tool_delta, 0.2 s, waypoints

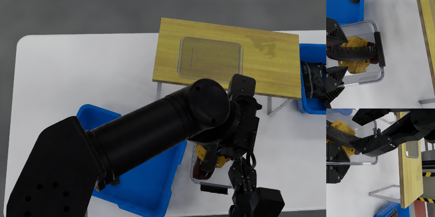R 229 742 111, 8 57 81, 99 5 -13, 4. L 170 718 147, 0 100 -1, 96 0 -29, 46. Camera 869, 4 94 33, 100 -4 0

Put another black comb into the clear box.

R501500500500500500496 L502499474500501501501
